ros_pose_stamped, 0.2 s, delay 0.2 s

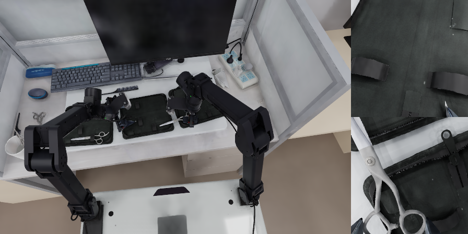R 332 -110 103, 0 11 -99, 98 -18 -2, 56. L 383 158 73, 25 -66 -71, -93 -36 0, 87. Camera -82 -22 917, 46 -3 -89, -9 -100 -1
right_pose: {position: {x: 0.3317, y: -0.1097, z: 0.1032}, orientation: {x: -0.768, y: -0.638, z: -0.035, w: 0.041}}
right_gripper: {position: 0.0561}
left_pose: {position: {x: 0.3831, y: 0.1580, z: 0.0726}, orientation: {x: 0.762, y: -0.523, z: 0.314, w: 0.218}}
left_gripper: {position: 0.0871}

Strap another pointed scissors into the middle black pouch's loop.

right_pose: {position: {x: 0.3313, y: -0.1095, z: 0.0884}, orientation: {x: -0.772, y: -0.634, z: -0.030, w: 0.036}}
right_gripper: {position: 0.0517}
left_pose: {position: {x: 0.3802, y: 0.1636, z: 0.0562}, orientation: {x: 0.776, y: -0.521, z: 0.292, w: 0.202}}
left_gripper: {position: 0.0878}
